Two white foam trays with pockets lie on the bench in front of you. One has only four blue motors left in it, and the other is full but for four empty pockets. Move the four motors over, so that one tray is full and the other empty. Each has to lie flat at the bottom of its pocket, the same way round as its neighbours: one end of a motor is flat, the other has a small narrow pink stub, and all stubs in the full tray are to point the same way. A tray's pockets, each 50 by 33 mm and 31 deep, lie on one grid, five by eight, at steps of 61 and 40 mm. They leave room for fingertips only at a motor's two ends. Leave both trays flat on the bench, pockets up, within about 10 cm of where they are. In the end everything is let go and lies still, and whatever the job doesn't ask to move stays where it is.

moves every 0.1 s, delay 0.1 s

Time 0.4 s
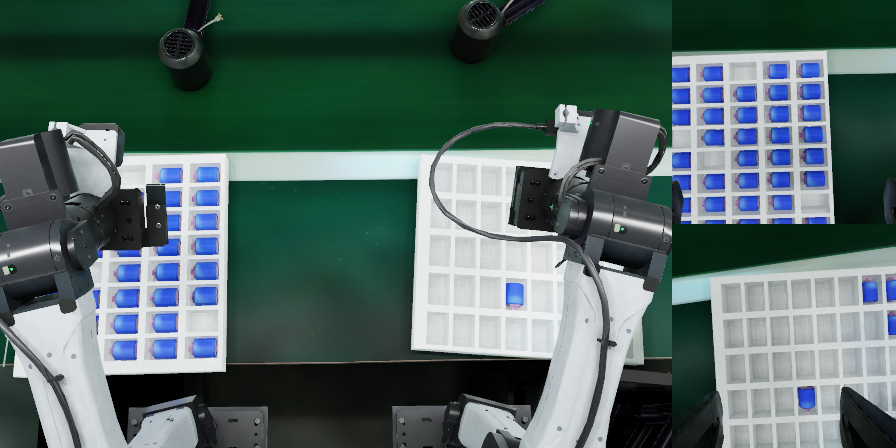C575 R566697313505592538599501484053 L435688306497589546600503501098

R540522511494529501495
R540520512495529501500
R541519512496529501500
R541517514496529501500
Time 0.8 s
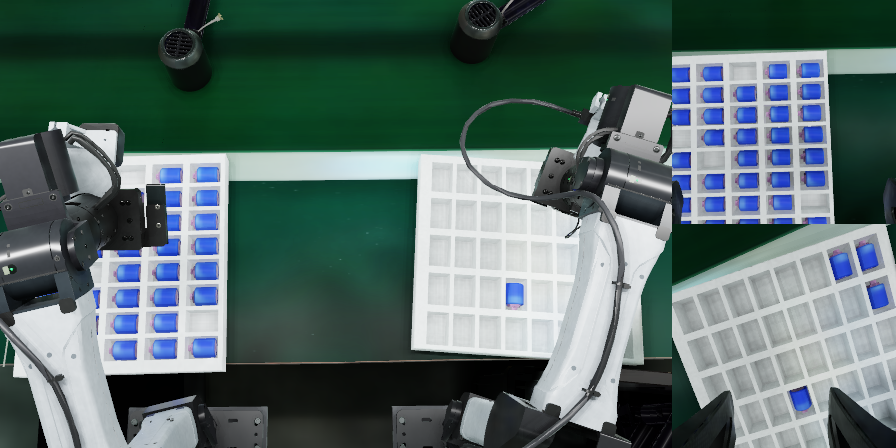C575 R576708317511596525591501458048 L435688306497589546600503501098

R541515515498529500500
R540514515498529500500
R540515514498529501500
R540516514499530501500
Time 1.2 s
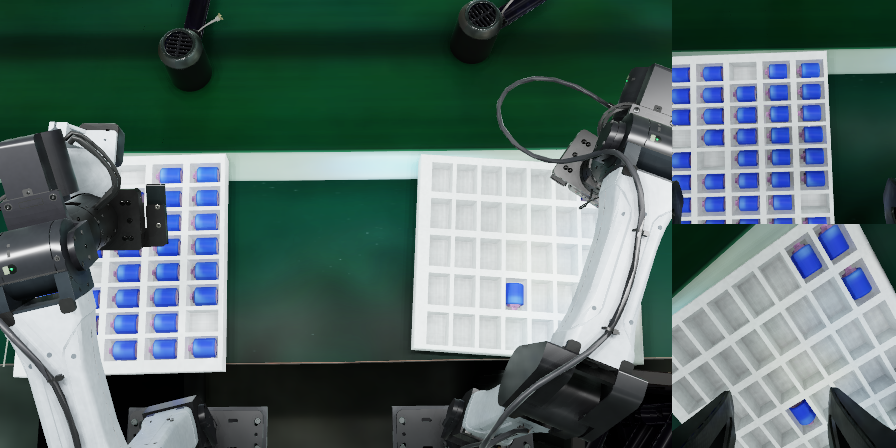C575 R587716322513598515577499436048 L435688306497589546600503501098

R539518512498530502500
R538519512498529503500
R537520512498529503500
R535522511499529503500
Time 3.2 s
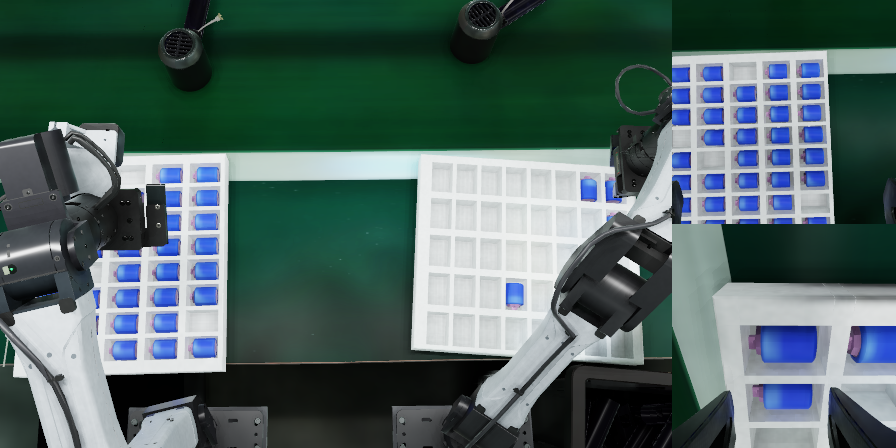C575 R611751334498600499497499400048 L435688306497589546600503501098

R504509498
R504508498
R505507498
R504507498
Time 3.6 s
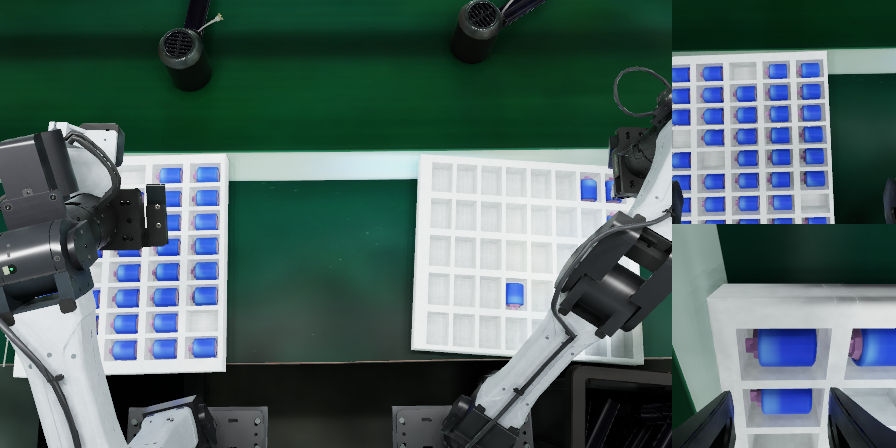C575 R611752334497600499496499400048 L435688306497589546600503501098

R505507498
R504506498
R502503499
hold
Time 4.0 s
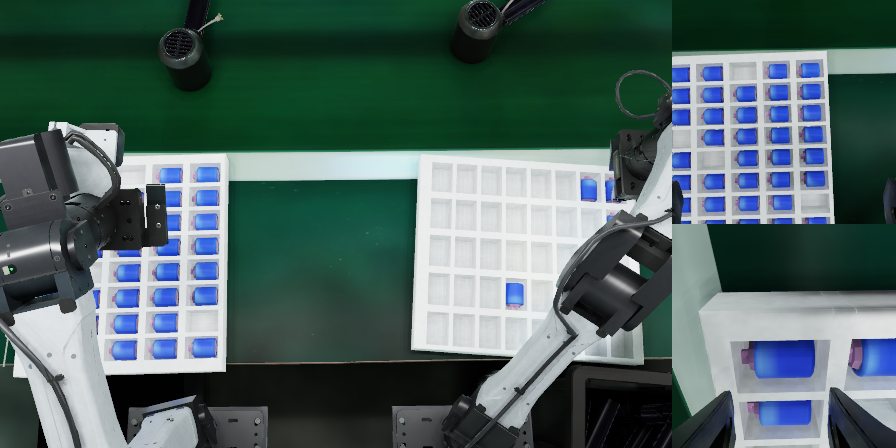C575 R612754334497600498494498400048 L435688306497589546600503501098

hold
hold
R502502500
R503504499
R504506498
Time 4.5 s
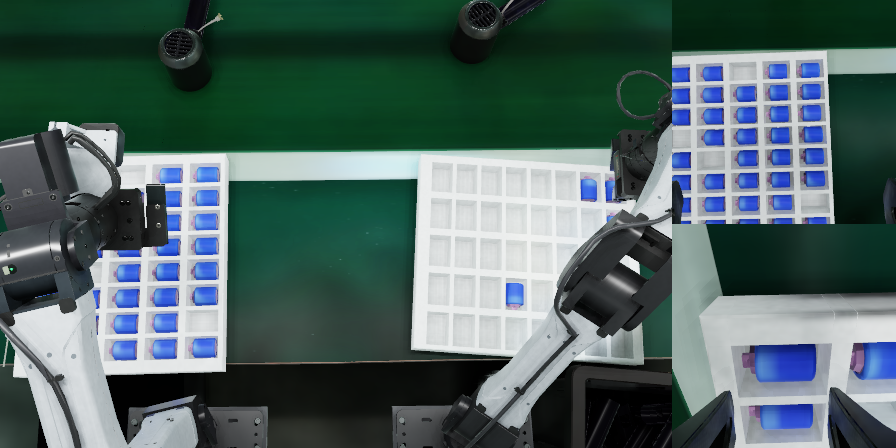C575 R613754334497600499494499400048 L435688306497589546600503501098

R504508497
R503507497
R501505497
R500503498
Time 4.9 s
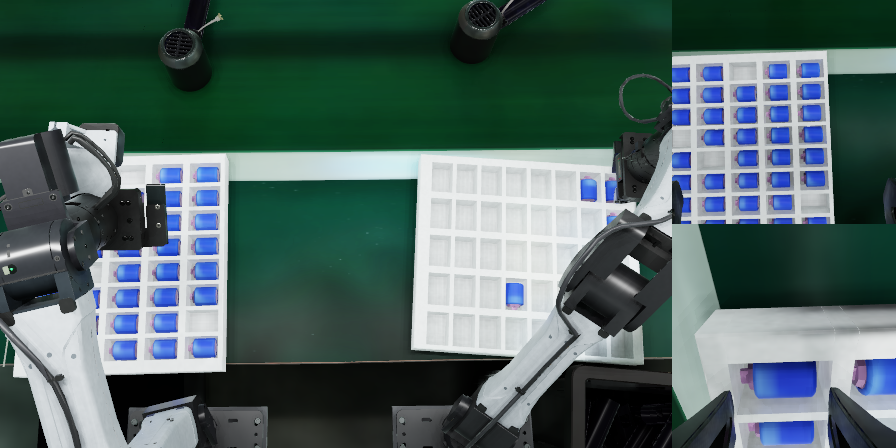C575 R614756333497600499493499400048 L435688306497589546600503501098

R500502499
hold
hold
hold
hold
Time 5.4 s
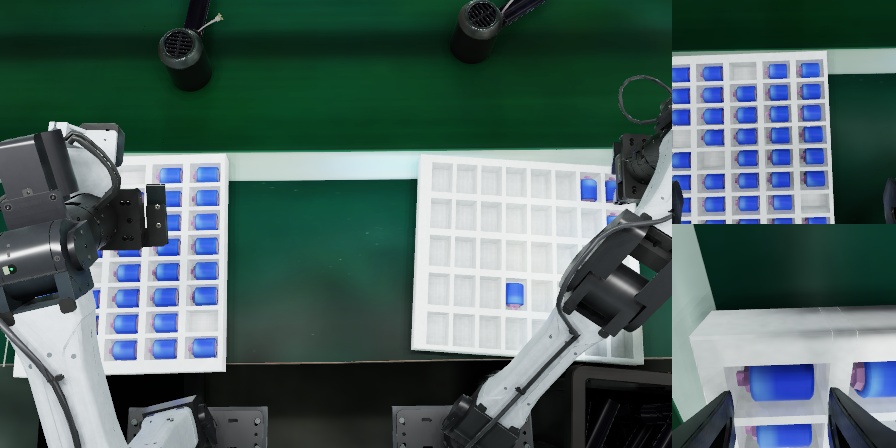C575 R614756333497600499493498400048 L435688306497589546600503501098

hold
R500503500500499500491
R499506499499499501491
R498508498498499501495
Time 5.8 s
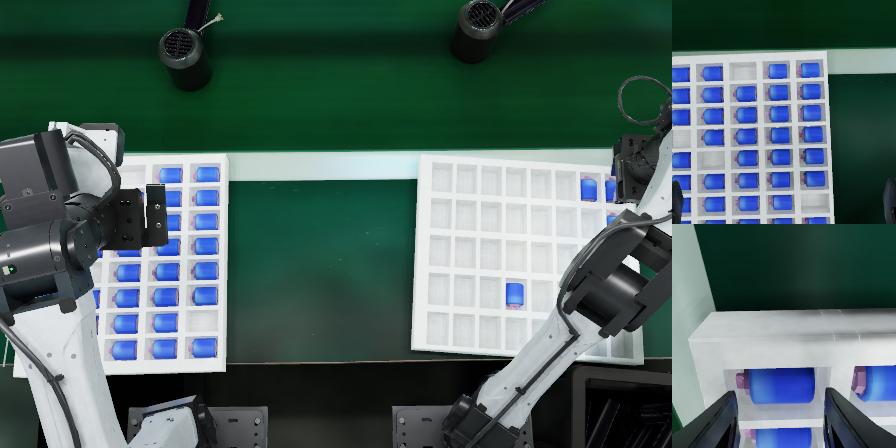C575 R614757333497600498495498400039 L435688306497589546600503501098

R499508498
R499505499
R499504498
R499502498
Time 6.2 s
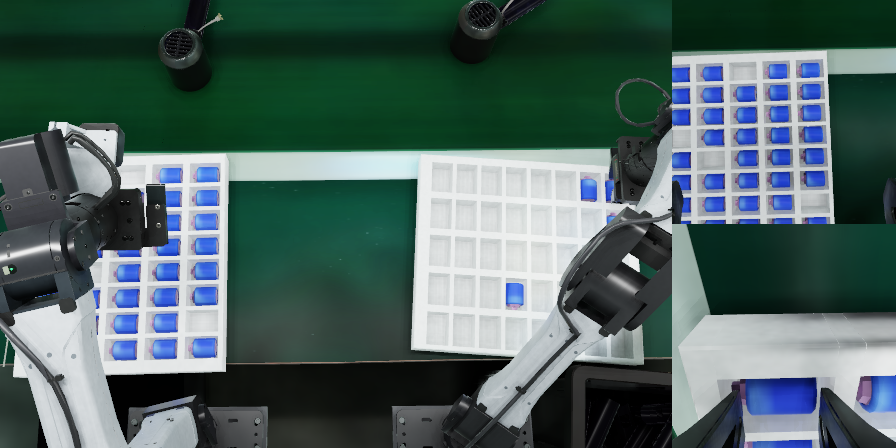C575 R614759333496600498495498400039 L435688306497589546600503501098

R499502498
R499501498
R499501498
R499501498
R499501498
R499501498
R499501498
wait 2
R500501499499500501485
R500501499499500501485
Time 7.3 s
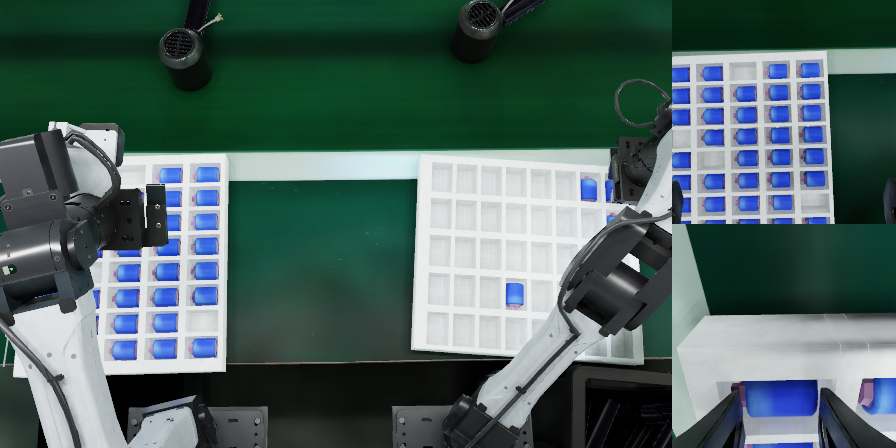C575 R614759333496600498495498400033 L435688306497589546600503501098

R501500500500500500491
R501500501500500500492
R501500500500500500492
R501491501501500499490
R502482502503500498490
R502473502504500497490
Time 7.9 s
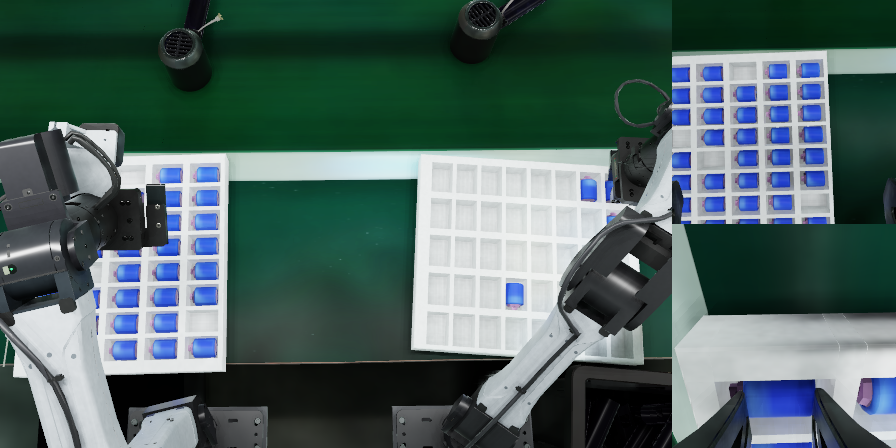C575 R613759332496600497495497400033 L435688306497589546600503501098

R504464504507500495490
R505455506508500494490
R507445509509500493490
R498445508509498493490
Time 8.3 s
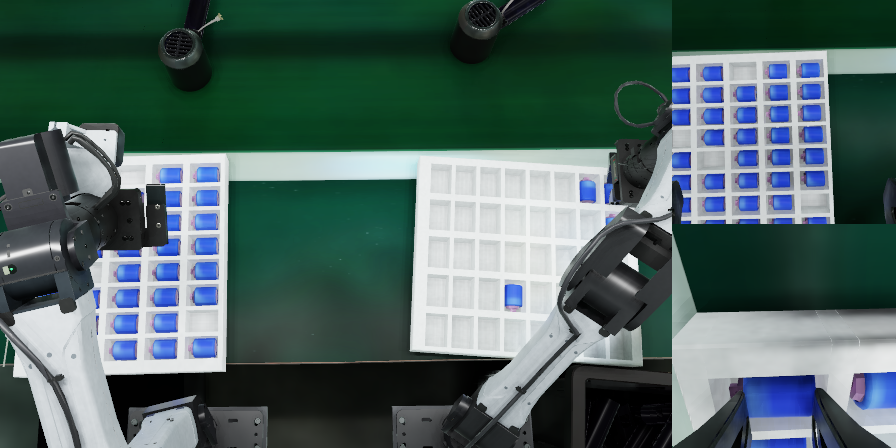C575 R613756331495600495495495400033 L435688306497589546600503501098

R490449509510497493490
R476457505509495494490
R464466502507493495490
R456471502506492496490
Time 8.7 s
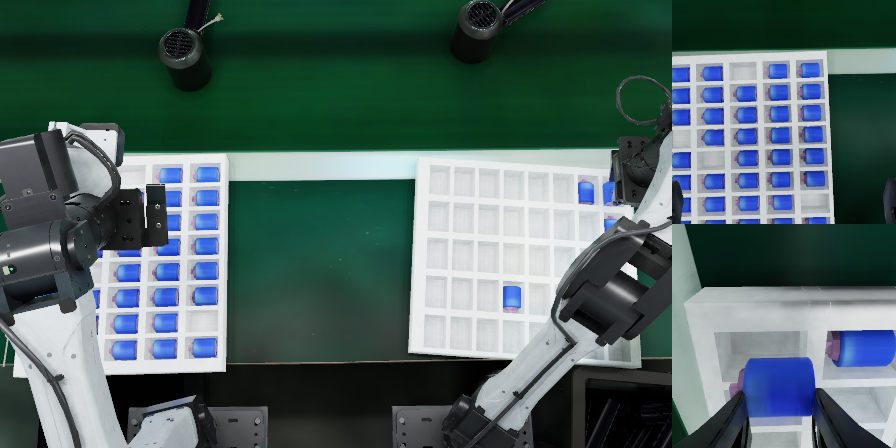C575 R607751329496600496498496400033 L435688306497589546600503501098

R457473503507493495490
R459473501508494495490
R459474500508495496490
R459475500507495496490
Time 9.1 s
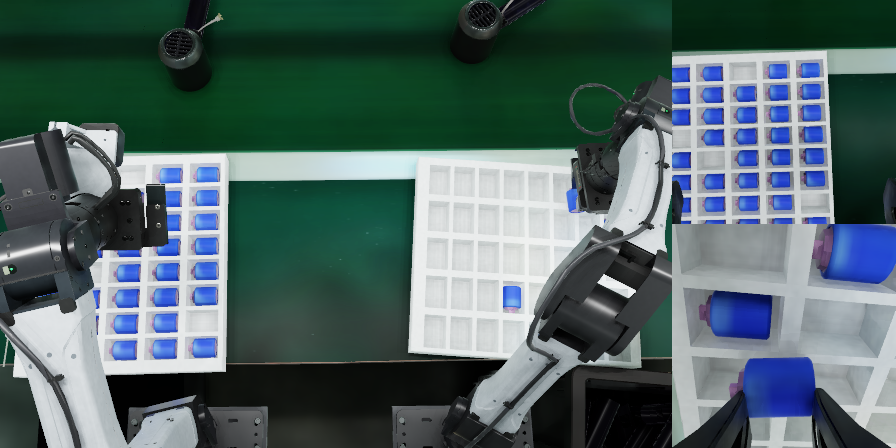C575 R592750326496600495508496400033 L435688306497589546600503501098

R459476501507495496490
R458477502508496496490
R459478501508496496490
R459478501508496497490
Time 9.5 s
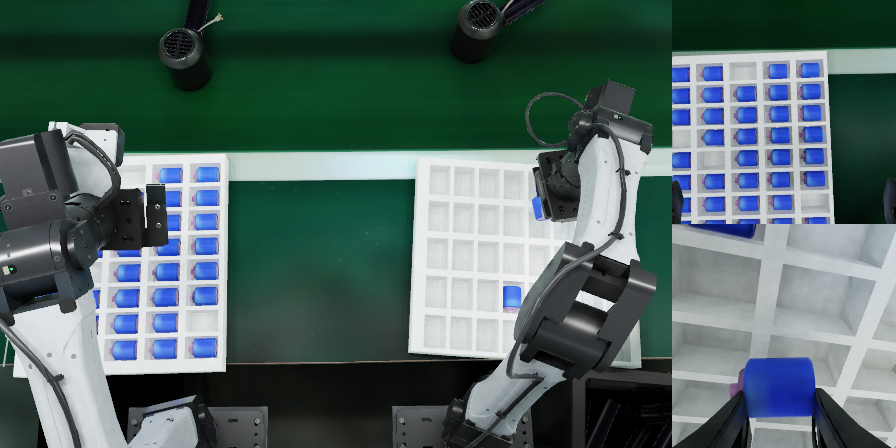C575 R578749323496600494515495401033 L435688306497589546600503501098

R459479500507496497490
R458480500508496497490
R458481500508496497490
R458481500508497498490
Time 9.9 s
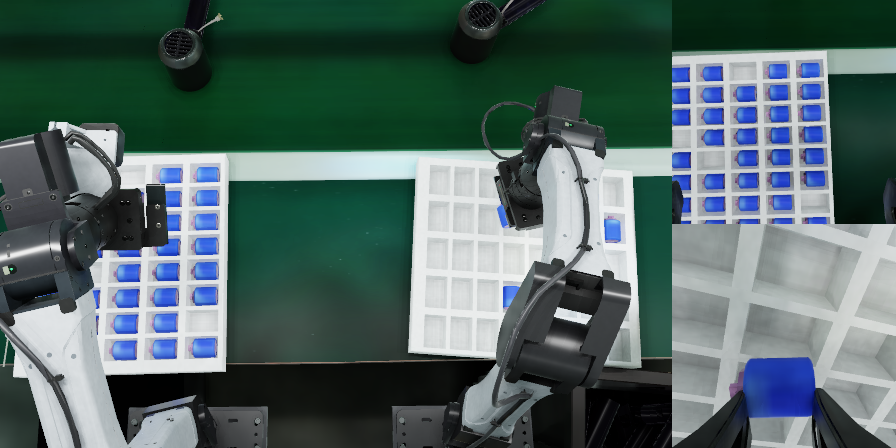C575 R562748319497600493524494403033 L435688306497589546600503501098

R459482500508497498490
R458483500508497498490
R457483500508497499490
R458483500508497499490
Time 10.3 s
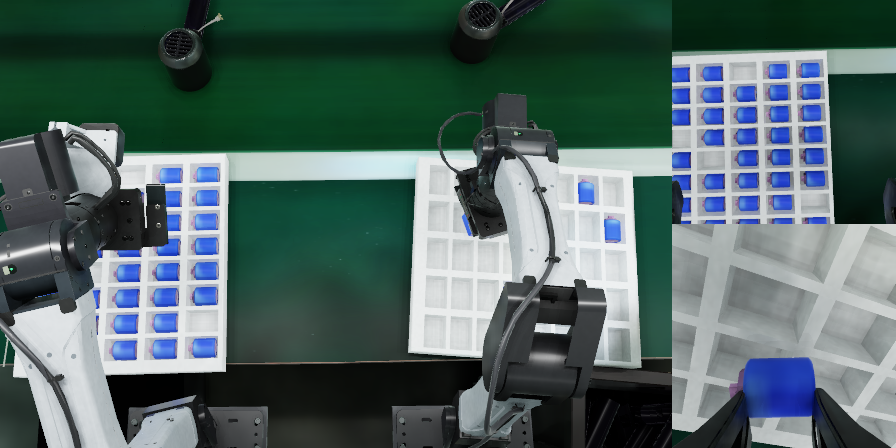C575 R550748316498600492530493405033 L435688306497589546600503501098

R458483499508497499490
R457483498508497500490
R457484498508498500490
R457484498507498500490
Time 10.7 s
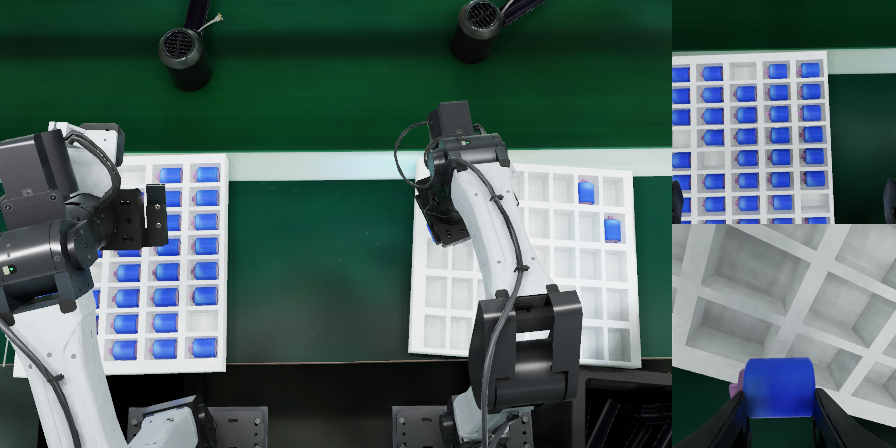C575 R537747313499600492537493408033 L435688306497589546600503501098

R456485497507498501490
R456485497507498501490
R456486497507498501490
R456490498507498502490
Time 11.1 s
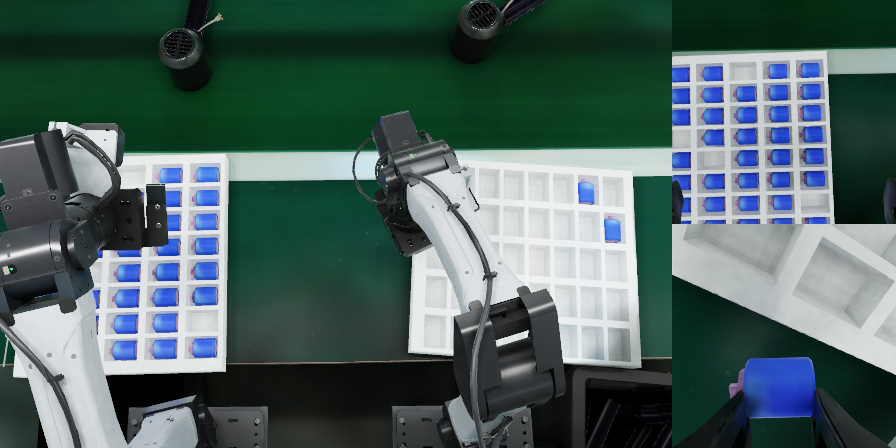C575 R521747309501600492544493411033 L435688306497589546600503501098

R459494500507498502490
R470494502506499502490
R477501504505500502490
R482504506505500502490
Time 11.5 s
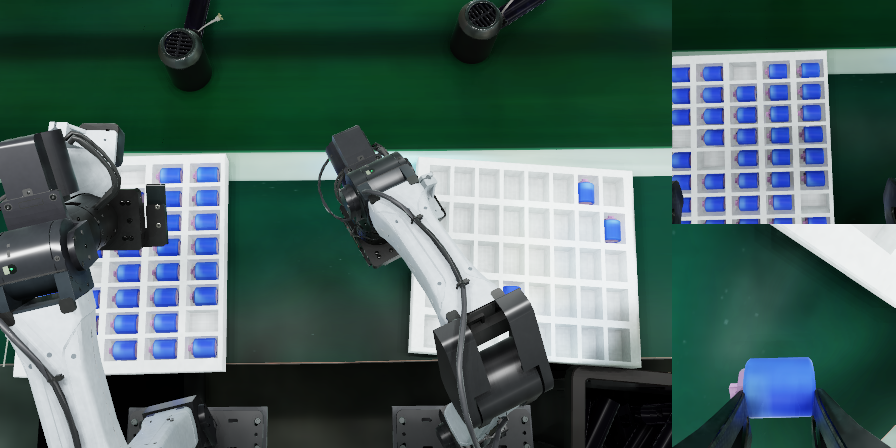C575 R513749308501600494547494412033 L435688306497589546600503501098

R483506505504499502490
R485506501503499502490
R487506500503499502490
R490502501503500502490
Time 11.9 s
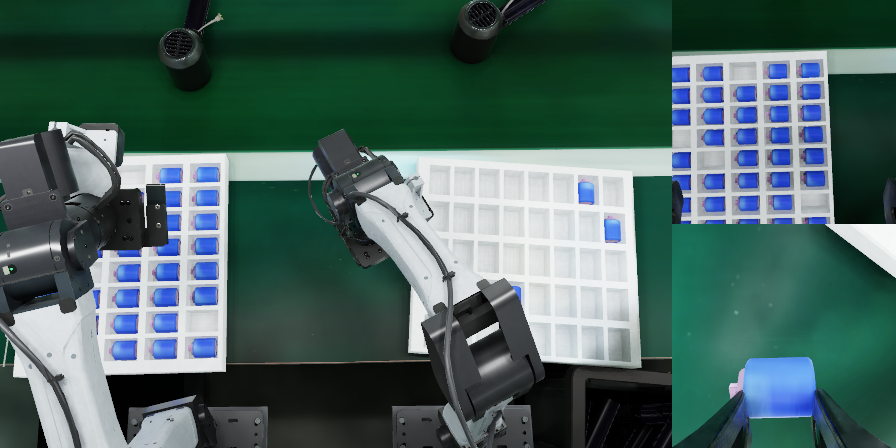C575 R510752308501600494549494413033 L435688306497589546600503501098

R491501501503500502490
R492501502504500502490
R492503501503499502490
R492504501503499502490
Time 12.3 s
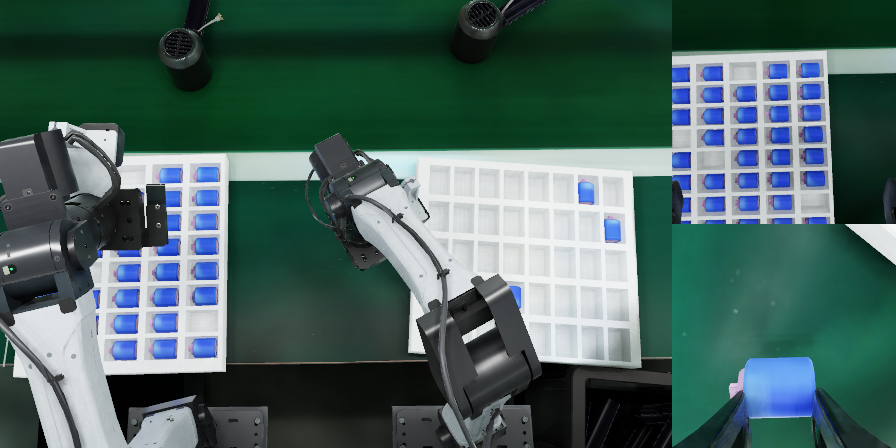C575 R510754308501600494549494413033 L435688306497589546600503501098

R493502502503499502490
R493499501503499502490
R493496502503499502490
R493495502504500502490
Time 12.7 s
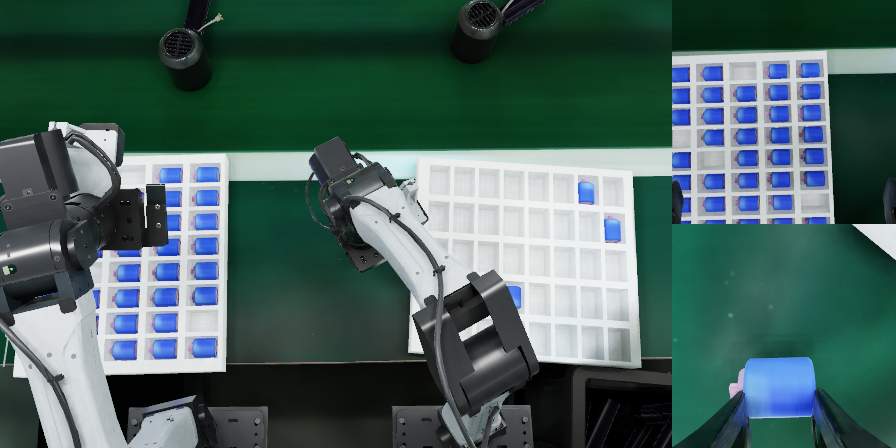C575 R510756307501600493550494413033 L435688306497589546600503501098

R492495503504500502490
R493494503504499502490
R494494502503500502490
R497494502503501502490
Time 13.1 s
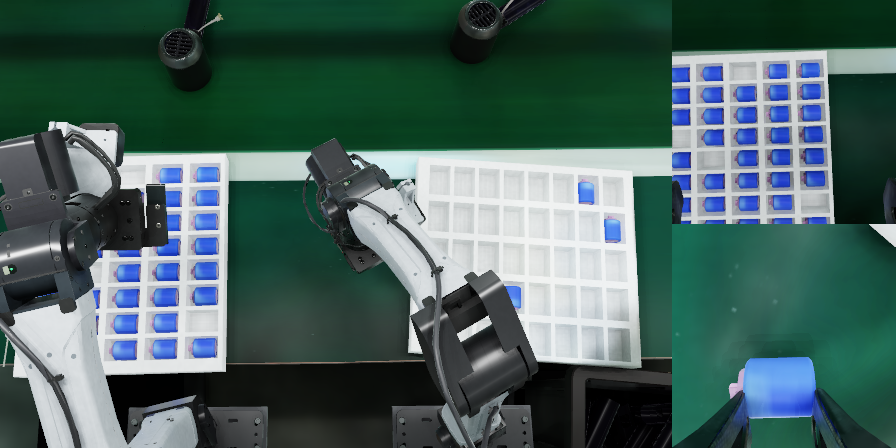C575 R509756308501600494551495414033 L435688306497589546600503501098

R497494502
R498494501
R498494501
R499496501
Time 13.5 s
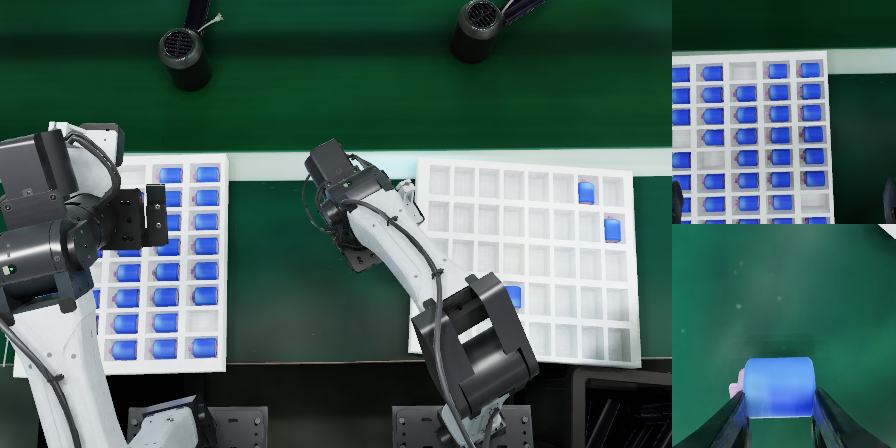C575 R508756308500600496550497413033 L435688306497589546600503501098

hold
hold
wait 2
R500506500 L509505500499503500500
R500512500 L517510500497506500500
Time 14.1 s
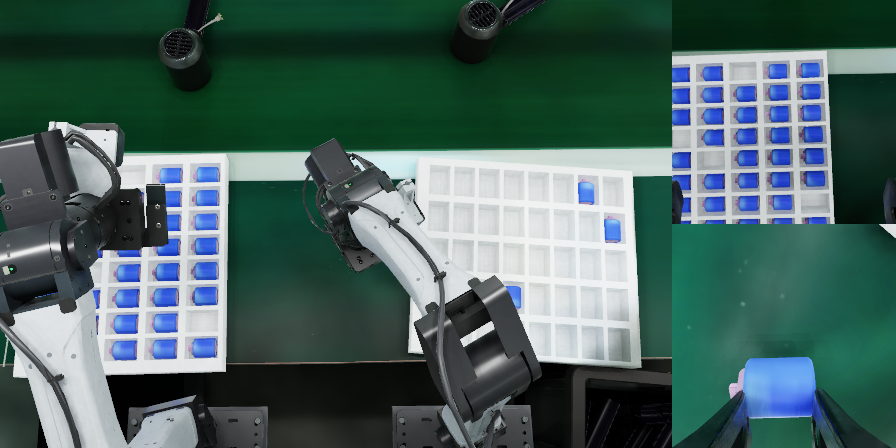C575 R508755308499600498550498413033 L436688307497589546600503500098

R500515498 L527517499495509500462
R501516498 L532520499495511501462
R501514498 L533522499494511501483
R501513497497499499490 L533522499494511502500
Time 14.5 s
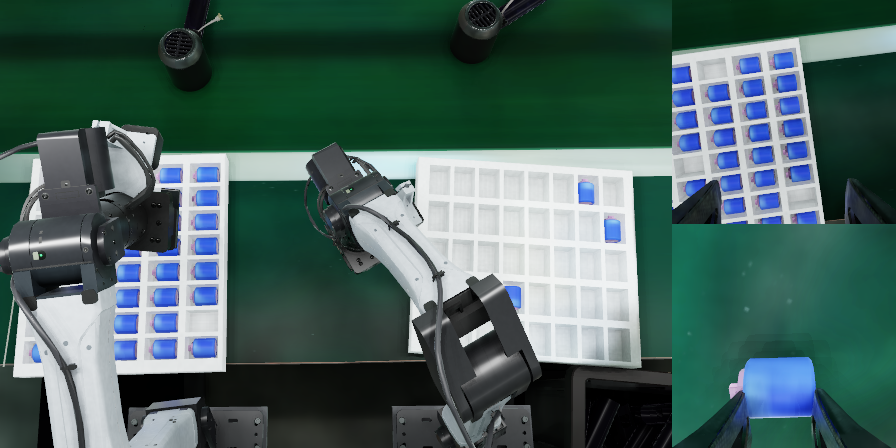C575 R508758309498600500550501413033 L448695307505592539599502484061

R501511497496499499490 L532522500495510502500
R501510497496499498490 L532524500494510502500
R501510497496500498528 L532525500493510503500
R501510497496500499528 L532525500494510503500
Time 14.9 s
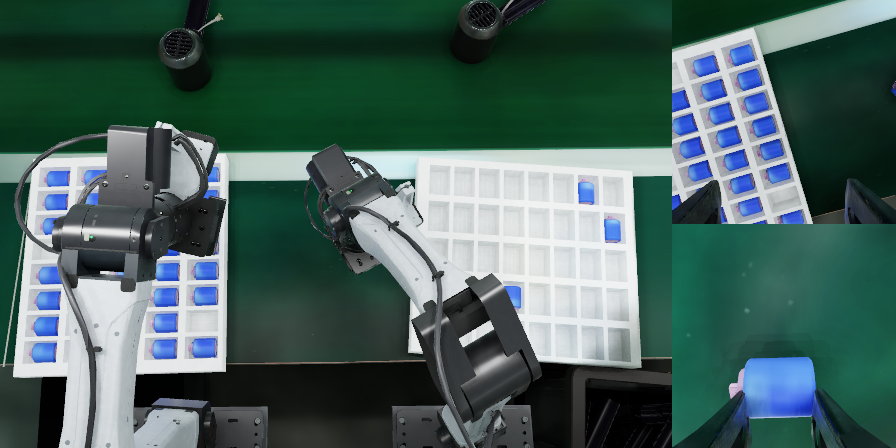C575 R508758309498600500550501413042 L458701307509594533596501472061

R500495499497499499517 L529524500495509503500
R499478502498499500500 L525523499495508503500
R496468507 L520519499495507503500
R500466513504501502500 L523521500495508503500
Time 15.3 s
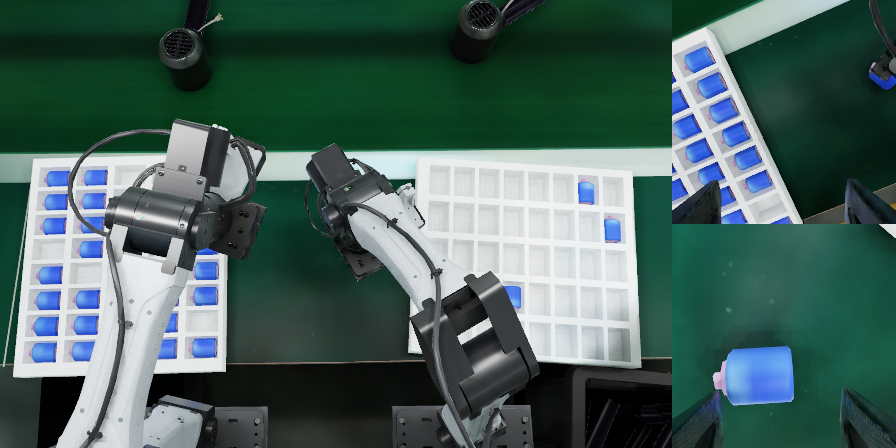C575 R508756308500600495550496413059 L468708308511596527592501460061

R508469511504503502500 L527523500495510504500
R521473511504505502488 L531527499495511504500
R533476515505507502488 L531528499494511504500
R541481516504507502494 L530529499494511505500
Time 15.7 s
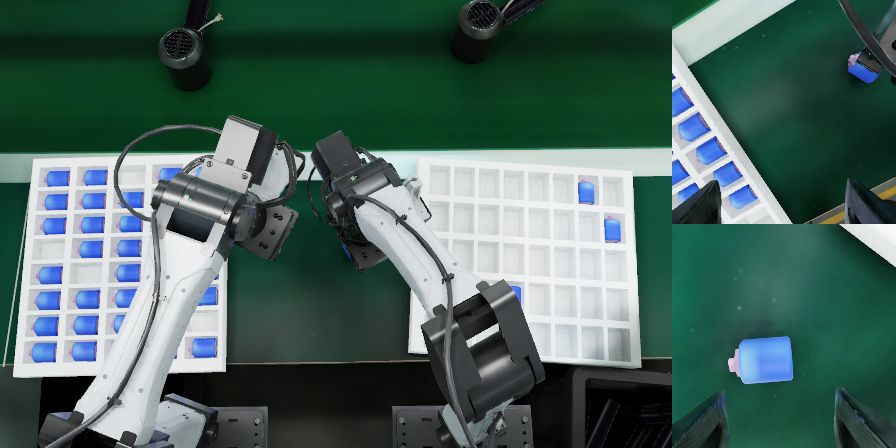C575 R515750310499600496544497410048 L480716309511598519585501447061

R542485514504506501500 L529529499495512505500
R543489511503505501500 L529530499495512505500
R543491509502504501500 L528530498495513506500
R545493508501504500500 L528531498495514506500
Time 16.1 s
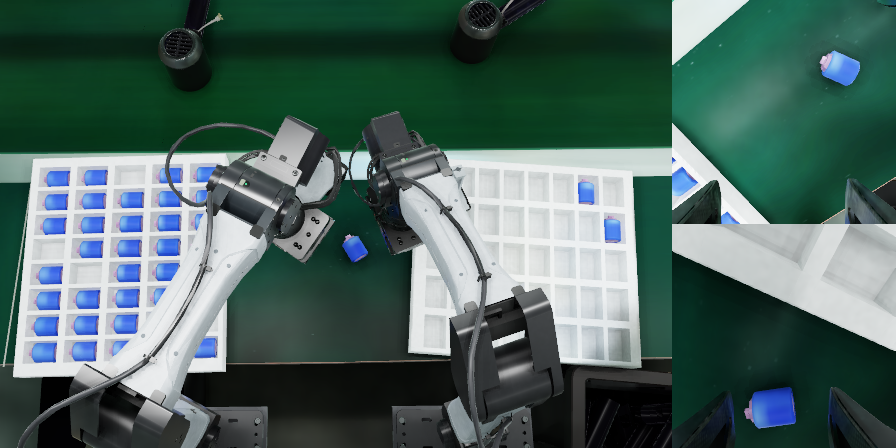C575 R527748315498600498536499407048 L489724309510599512579500439061

R544494506501504500500 L528530499496514506500
R544494506501504500500 L527530500497514505500
R544494507501505500500 L527529502498515505500
R544494508501505500500 L525529503498515505500
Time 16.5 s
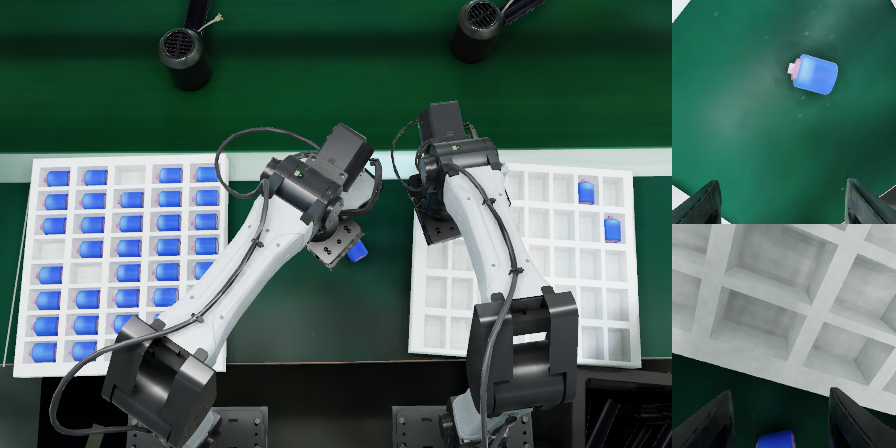C575 R541748317498600498528499404048 L498735308505600504570499428061

R544494510501504500500 L525530503499516505500
R544494512501504500500 L523530505500516504500
R545497511500504500500 L520531505500516504500
R545498511500504500500 L513526505500513504500
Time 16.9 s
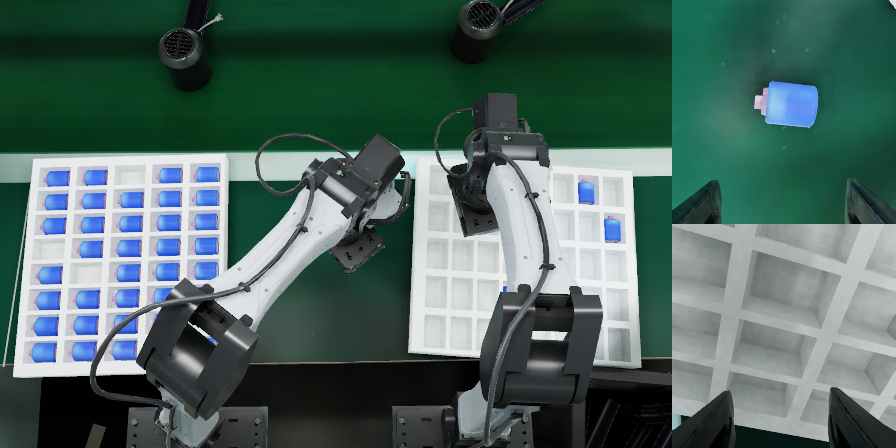C575 R556747321498600499519500402048 L505749308500600499558499418061

R545498511500505500500 L509520505500511503500
R545498511500505500500 L506509505501508502500
R545498510500505500500 L505502505502506501500
R545498510500505500500 L505499505503505500500
